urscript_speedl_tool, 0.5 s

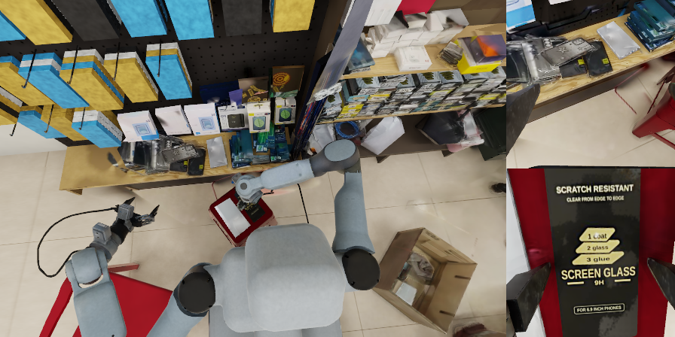R -32 1180 259, 0 100 -1, 80 1 60, 83. L -425 923 213, 22 59 78, 96 3 -30, 101. Camera 1445, -1 94 35, 100 1 0

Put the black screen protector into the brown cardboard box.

speedl(in_tool([0.000, 0.002, -0.004, -0.01, 0.00, 0.00]), a=5) # right
rq_move(112) # right
speedl(in_tool([0.000, 0.000, 0.000, 0.00, 0.00, 0.00]), a=5) # left
rq_move(0) # left
